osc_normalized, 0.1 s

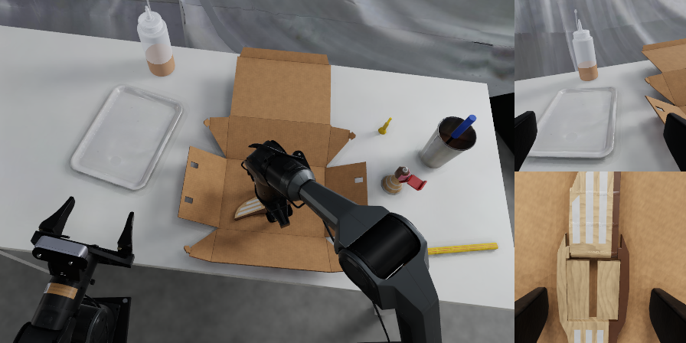R 311 -15 23, 6 -11 -99, -88 -48 0, 75. L 180 289 182, 99 -4 -14, -6 -99 -16, 100. Camera -2 14 851, 42 2 -91, 14 -99 5

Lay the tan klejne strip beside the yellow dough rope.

[0.001, 0.002, -0.001, 0.000, 0.000, 0.000, -0.48, 0.000, 0.000, 0.000, 0.000, 0.000, 0.000, -1.00]
